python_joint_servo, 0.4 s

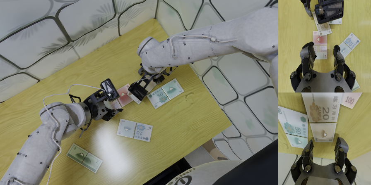R joints 6 -68 -41 -75 -34 -38 36, 437 -161 18, 1 0 -100, 96 29 1, 74. L joints 19 -54 4 -81 40 -36 -13, 407 25 87, -1 -71 -71, -100 1 0, 59. Camera 224 33 912, 20 -12 -97, -53 -85 0
right.servo_j([0.101, -1.188, -0.716, -1.313, -0.596, -0.667, 0.627])
right.gripper.move(0.074)
left.servo_j([0.338, -0.948, 0.068, -1.410, 0.706, -0.637, -0.232])
left.gripper.move(0.059)

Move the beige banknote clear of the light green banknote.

right.servo_j([0.090, -1.201, -0.714, -1.312, -0.588, -0.655, 0.636])
left.gripper.move(0.058)
